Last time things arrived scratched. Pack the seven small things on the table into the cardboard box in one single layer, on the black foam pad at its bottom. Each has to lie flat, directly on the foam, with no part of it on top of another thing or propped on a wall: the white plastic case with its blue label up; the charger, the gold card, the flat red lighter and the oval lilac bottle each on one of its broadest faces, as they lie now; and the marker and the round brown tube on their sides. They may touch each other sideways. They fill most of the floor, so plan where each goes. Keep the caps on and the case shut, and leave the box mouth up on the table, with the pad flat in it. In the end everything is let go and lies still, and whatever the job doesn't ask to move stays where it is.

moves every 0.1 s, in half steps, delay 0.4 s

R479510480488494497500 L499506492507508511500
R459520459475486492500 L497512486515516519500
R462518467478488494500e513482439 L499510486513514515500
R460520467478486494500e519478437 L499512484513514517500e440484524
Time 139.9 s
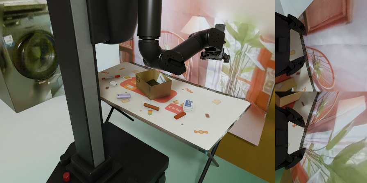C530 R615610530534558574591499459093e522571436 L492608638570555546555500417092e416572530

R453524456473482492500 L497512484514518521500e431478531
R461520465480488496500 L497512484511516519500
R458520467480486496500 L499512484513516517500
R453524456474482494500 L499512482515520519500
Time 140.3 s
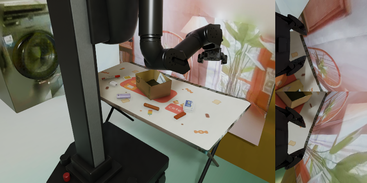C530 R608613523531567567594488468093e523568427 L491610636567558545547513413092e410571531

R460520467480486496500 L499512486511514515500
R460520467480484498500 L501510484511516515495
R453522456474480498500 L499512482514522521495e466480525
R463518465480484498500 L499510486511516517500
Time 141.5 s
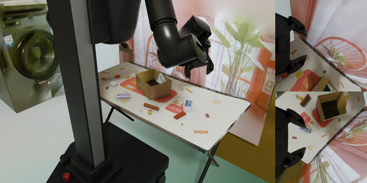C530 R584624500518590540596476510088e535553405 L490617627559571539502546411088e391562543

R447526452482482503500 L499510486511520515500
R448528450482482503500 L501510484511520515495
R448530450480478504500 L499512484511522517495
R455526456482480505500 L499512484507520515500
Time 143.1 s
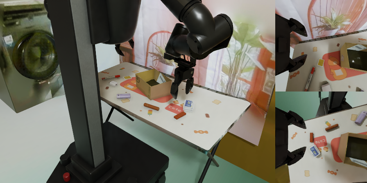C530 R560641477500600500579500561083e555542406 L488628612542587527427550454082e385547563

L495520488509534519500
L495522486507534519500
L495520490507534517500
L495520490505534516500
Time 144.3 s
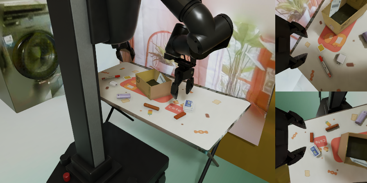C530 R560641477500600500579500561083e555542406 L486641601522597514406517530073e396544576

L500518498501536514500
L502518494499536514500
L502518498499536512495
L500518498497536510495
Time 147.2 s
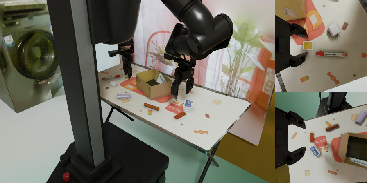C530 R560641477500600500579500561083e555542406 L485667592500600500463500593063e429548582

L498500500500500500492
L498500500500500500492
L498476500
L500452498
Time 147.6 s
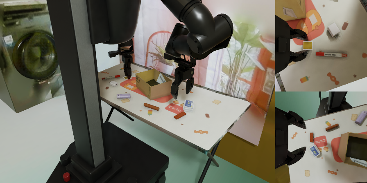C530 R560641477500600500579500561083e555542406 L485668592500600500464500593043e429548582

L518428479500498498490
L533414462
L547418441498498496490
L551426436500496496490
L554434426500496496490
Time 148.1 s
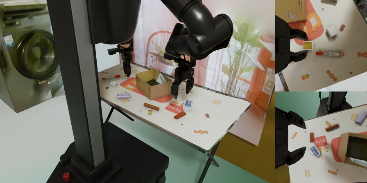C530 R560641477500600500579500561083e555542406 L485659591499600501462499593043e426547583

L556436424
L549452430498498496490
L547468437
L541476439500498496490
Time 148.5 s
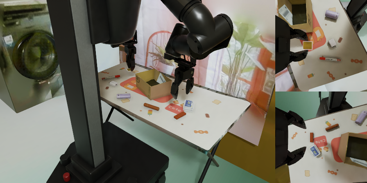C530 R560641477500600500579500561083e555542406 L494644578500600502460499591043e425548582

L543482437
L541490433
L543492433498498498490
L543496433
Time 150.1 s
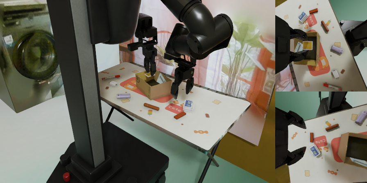C530 R560641477500600500579500561083e555542406 L523635536505600503454500589043e446559566

L505514492e510494505
L507514490e510494505
L504508496
L504504498
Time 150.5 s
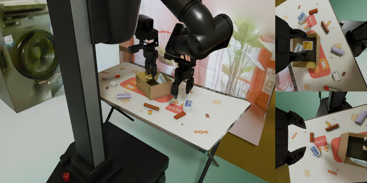C530 R560641477500600500579500561083e555542406 L524638534505600503455500589043e448559565

hold
hold
hold
L502528500
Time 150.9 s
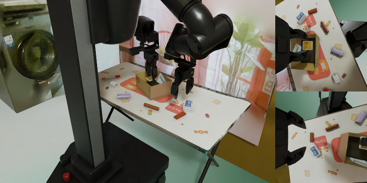C530 R560641477500600500579500561083e555542406 L525640532505600502455500589043e449559565

L502558500
L496548500
L494548496
L500556496
L494546498
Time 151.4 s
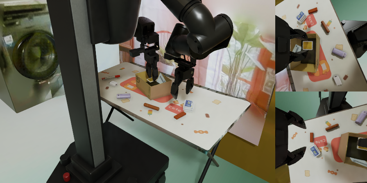C530 R560641477500600500579500561083e555542406 L526646533506600503455500589043e450559564

L494538496
L498536494
L494534494
L496518496
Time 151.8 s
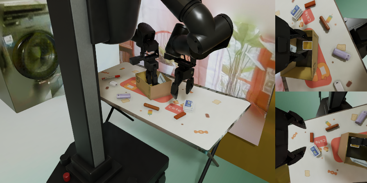C530 R560641477500600500579500561083e555542406 L525655532505600503455500589043e452560561

L496514496
L498516496
L498512498e506494504
L498506498500500500514e505494508
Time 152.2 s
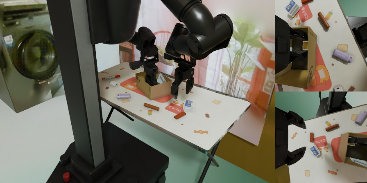C530 R560641477500600500579500561083e555542406 L525661532505600503454500589043e454560559

L500500502500500500507
hold
hold
hold
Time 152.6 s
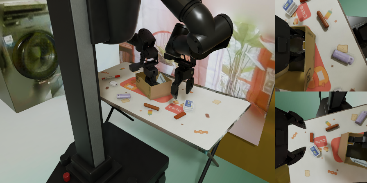C530 R560641477500600500579500561083e555542406 L525663531506600503454500589044e454560559

hold
L500484500
L500470502
L504478502
L502494500
L500500500
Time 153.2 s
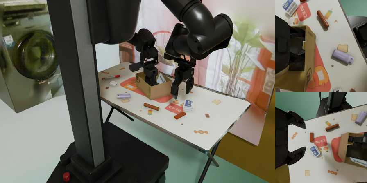C530 R560641477500600500579500561083e555542406 L524662531505600502454500589050e454560560

hold
L496470504
L493440510
L499438510
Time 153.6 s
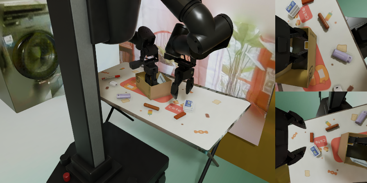C530 R560641477500600500579500561083e555542406 L525660531505600502454501589050e453559562

L487446519500502498500
L472448526500504500500
L465446533500504502500
L480464521
L474478528500502500495
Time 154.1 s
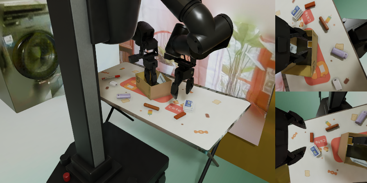C530 R560641477500600500579500561083e555542406 L523649533505600502454500589050e450558565

L455482537500502500495
L446480550502502500500
L464486531
L464492531
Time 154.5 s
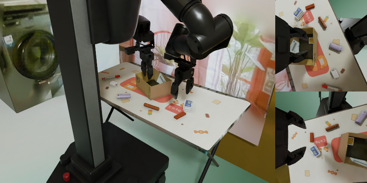C530 R560641477500600500579500561083e555542406 L516640538504600501457501590049e442556572

L453494539498502502500
L442496550
L463496535
L463498533
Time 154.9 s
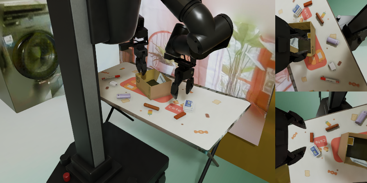C530 R560641477500600500579500561083e555542406 L508638546504600502458500591046e433553577

L453498539
L442500552502502502500
L461500533
L461500533
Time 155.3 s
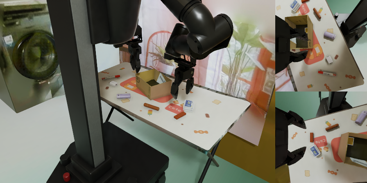C530 R560641477500600500579500561083e555542406 L499637554503600501459501591045e425549581

L453500541
L442502552500502502500
L459500533
R502522496 L461498537502500500495
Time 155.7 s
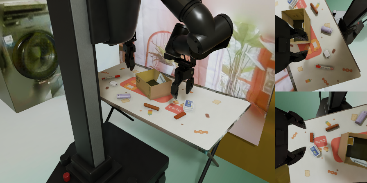C530 R560641477500600500579500561083e555542406 L489637561503600501460501591045e417544584

R502542494 L453498541500502500495
R499552492 L440502550
R494536494 L461500535
R494536494 L461500535502502502500
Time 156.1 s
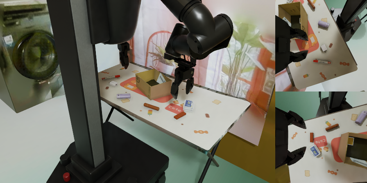C530 R561642477501600500579499562083e555542406 L480637569503600500461501592045e409539586

R496546496 L453502539
R497550492 L446500548502502502500
R498536496 L459498535
R498524500 L468502528
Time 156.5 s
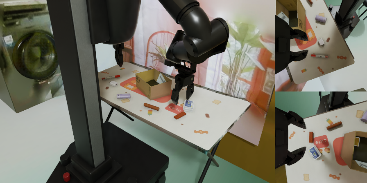C530 R561651476501600500579499562083e552545407 L471637577502600500462501592041e403534587

R496520502 L472504524500502500500
R496518502 L472504522
R496514502 L477504518
R496510504 L481504517
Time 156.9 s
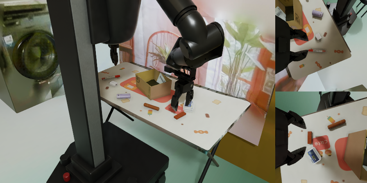C530 R562658474501600499579500561083e550547408 L463637584501600500463500593041e398530588

R494510504 L483504513
R496508504 L485502511
R496508502 L485502511500500502500
R496508504 L485504511
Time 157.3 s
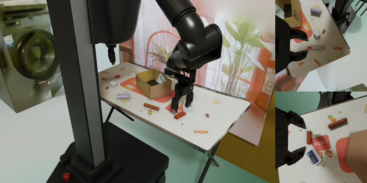C530 R562661474501600499579500561083e549549409 L458638588501600500464500593041e396527587

R496508504 L487504513
R496504504 L491502509
R496502502 L496500504
R496502502
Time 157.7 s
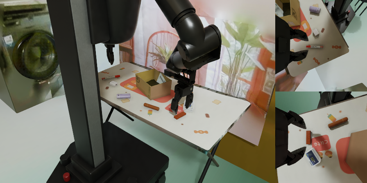C530 R562663474501600499579500561083e549549409 L456638590501600500464500593041e394526587

R494502502
R496502502
R496500502
hold
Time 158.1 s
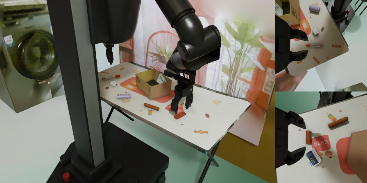C530 R562663474501600499579500561083e549550409 L455639591501600500464500593041e394526587

hold
R496518500
R496534502
R498530500
R502516502
R504506500500502500481
R502502502502502500481
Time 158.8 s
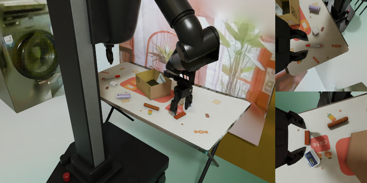C530 R560667474500600500579500561083e548551410 L455639591500600500464500593041e394526587

R504500502502500500485
R502500500500500500491
R502500500500500500491
R502500500500500500491
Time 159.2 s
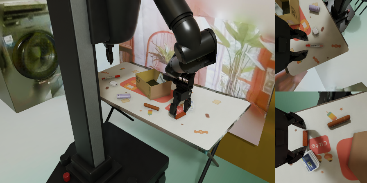C530 R560669474500600500579500561073e547552411 L455639591500600500464500593041e394526587

R502476500
R502452500
R494426522500504498490
R485412539500506498490
R471412566504504498490
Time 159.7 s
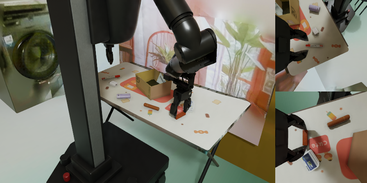C530 R560668475499600500579500561073e547552411 L455639591500600500464500593041e394526587

R472418574502506498490
R463428585504506500490
R463432591504504498490
R464452583504504498490
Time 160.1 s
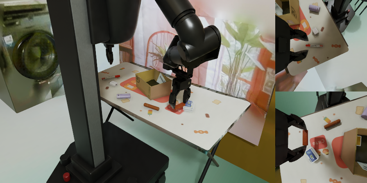C530 R558653479500600499582500558073e550550411 L455639591500600500464500593041e394526587

R468468580e495534572
R473478568502502500490e489532569
R473488566500506500490
R475494570500504498490
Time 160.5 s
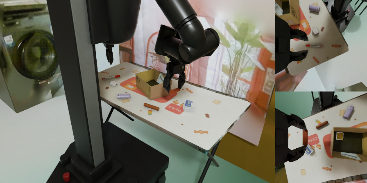C530 R551638496501600500585499552073e553556425 L455639591500600500464500593041e394526587

R473496570502502498490
R473498568502504498490e461526563
R476500558
R480500549
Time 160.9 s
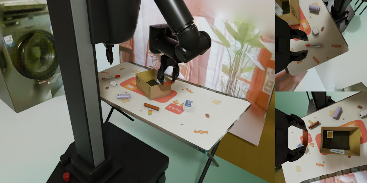C530 R545636508501600500587499550073e552562438 L455639591500600500464500593041e394526587

R487500541500502498490
R490500529
R493506517500504500490
R495512512
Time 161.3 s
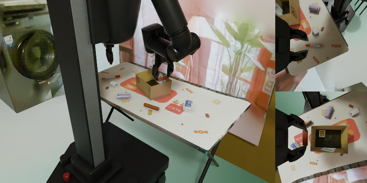C530 R539636521502600501587498548073e546566452 L455639591500600500464500593041e394526587

R495514510
R494514506e457516491
R496512506e451518490
R492516501500506502490
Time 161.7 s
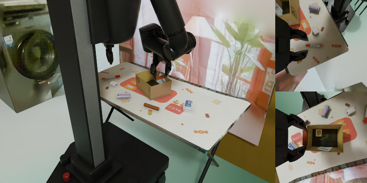C530 R538637526503600501588497547073e542567456 L455639591500600500464500593041e394526587

R496514504
R496510504
R498504502e480506496
Re482504497
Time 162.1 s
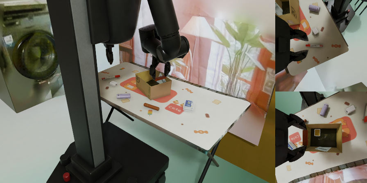C530 R537639528503600501588497547073e536569456 L455639591500600500464500593041e394526587

R496500498
hold
hold
hold
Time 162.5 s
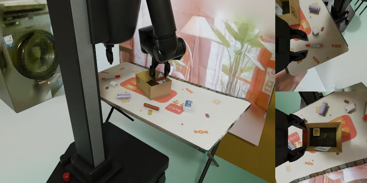C530 R537641529503600501589497546073e533570456 L455639591500600500464500593041e394526587

R502530500
R502560500
R496548494
R496548494
R500556500
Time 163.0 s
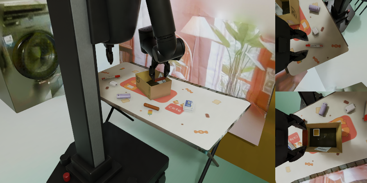C530 R537643529503600502589496546073e531571456 L455639591500600500464500593041e394526587

R496546494
R499536492
R500536494
R499534490
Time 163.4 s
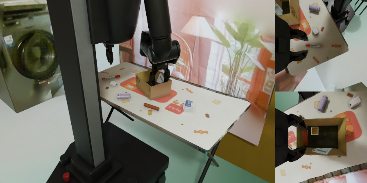C530 R537653529503600502589496546073e527572455 L455639591500600500464500593041e394526587

R498520494
R498514498e512498503
R498516502e514498505
R506510500
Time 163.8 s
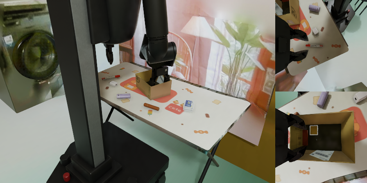C530 R538661528503600502589497546073e524572455 L455639591500600500464500593041e394526587

R502504498500498500514
R502500500500498500506
hold
hold
